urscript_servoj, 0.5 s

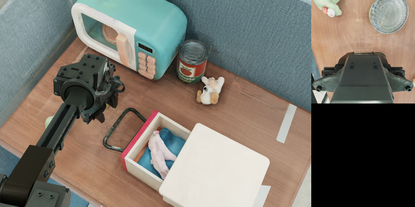R joints 23 9 16 5 63 -68, 290 131 94, 0 1 -100, 100 0 0, 32. Camera 88 -125 765, 36 25 -90, 57 -82 0
servoj([0.4054, 0.1640, 0.2819, 0.0855, 1.1010, -1.1900])
rq_move(110)

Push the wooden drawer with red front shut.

servoj([0.4146, 0.3057, 0.3234, 0.0922, 0.9442, -1.1993])
rq_move(114)
